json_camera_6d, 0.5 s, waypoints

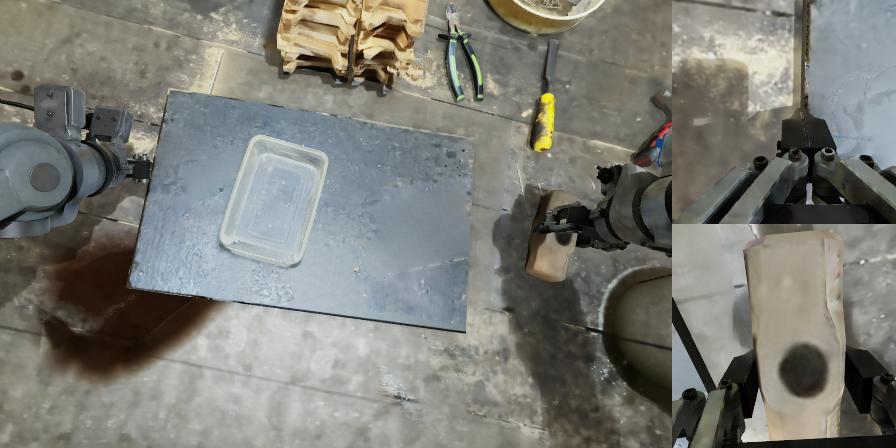R 350 19 677, -11 17 98, 94 35 5, 53. L -304 -96 683, 0 -17 99, 100 9 2, 0. Camera 699, 10 -20 -97
{"right": {"position": [0.350, 0.019, 0.677], "rotation": [0.336, -0.921, 0.196, 0.935, 0.351, 0.047], "gripper": 0.053}, "left": {"position": [-0.304, -0.096, 0.683], "rotation": [0.088, -0.982, -0.166, 0.996, 0.086, 0.016], "gripper": 0.000}}

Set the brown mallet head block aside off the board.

{"right": {"position": [0.406, 0.028, 0.706], "rotation": [0.261, -0.946, 0.193, 0.961, 0.274, 0.042], "gripper": 0.012}, "left": {"position": [-0.266, -0.090, 0.686], "rotation": [0.093, -0.980, -0.176, 0.996, 0.094, -0.001], "gripper": 0.000}}
